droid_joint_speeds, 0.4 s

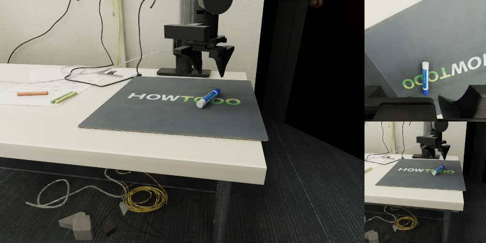R joints 19 102 78 -67 0 39, 260 120 84, -1 0 -100, -34 -94 0, 59. Camera 882 165 250, -88 -17 -45, -19 98 -1

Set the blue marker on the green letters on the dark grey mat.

done
